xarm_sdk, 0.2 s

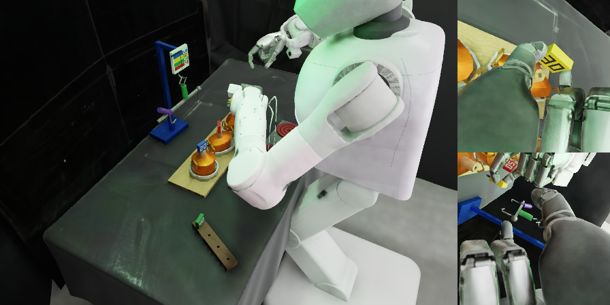R 390 -229 218, -10 88 -47, -96 4 28, 45, tips -48 -69 200, -46 -124 200, -24 -79 95, -4 -82 90, 15 -87 80. L 434 -81 141, 90 -31 -31, -35 -93 -7, 31, tips -46 77 196, -46 119 197, -25 78 98, -4 80 93, 15 85 83. Camera -16 879 870, 32 -66 -68, -90 -43 -2
right.set_servo_cartesian([389.8, -229.1, 217.8, 149.1, 56.7, -118.9])
right.set_gripper_position(406)
right.move_thumb(-48.2, -69.4, 200.0)
right.move_index(-45.6, -124.5, 199.7)
right.move_middle(-23.8, -79.3, 95.3)
right.move_ring(-4.0, -81.5, 90.3)
right.move_little(15.0, -87.0, 80.5)
left.set_servo_cartesian([434.3, -81.0, 140.7, -166.7, -71.2, -33.1])
left.set_gripper_position(277)
left.move_thumb(-46.5, 77.4, 195.8)
left.move_index(-45.7, 119.1, 196.8)
left.move_middle(-25.3, 78.3, 97.7)
left.move_ring(-4.0, 79.8, 93.2)
left.move_little(14.8, 84.7, 82.9)

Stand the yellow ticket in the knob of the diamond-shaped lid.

right.set_servo_cartesian([389.6, -229.0, 218.0, 149.0, 56.8, -118.9])
right.set_gripper_position(435)
right.move_index(-45.5, -124.2, 199.6)
right.move_ring(-4.0, -81.5, 90.4)
left.set_servo_cartesian([433.4, -83.6, 138.7, -166.6, -71.3, -33.2])
left.set_gripper_position(0)
left.move_thumb(-46.5, 77.3, 195.9)
left.move_index(-45.7, 119.0, 196.8)
left.move_middle(-25.2, 78.2, 97.8)
left.move_ring(-4.1, 80.0, 93.1)
